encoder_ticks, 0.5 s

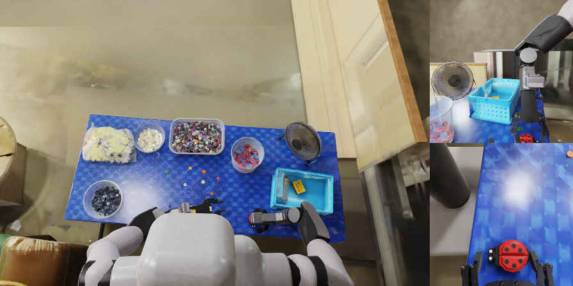R joints -12 36 -23 -65 -23 -22 49, 183 -224 23, 0 56 -83, 100 0 -1, 70. L joints -12 19 74 -44 -28 -53 -31, 234 -64 148, 18 -98 -9, -98 -18 0, 31. Camera 58 -22 1419, 34 -2 -94, -2 -100 1
1910,2455,1790,1309,1788,1798,2606,70,1914,2267,2885,1551,1733,1440,1694,31

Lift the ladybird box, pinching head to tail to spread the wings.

1917,2446,1785,1321,1782,1793,2599,70,1914,2267,2885,1551,1733,1440,1694,31
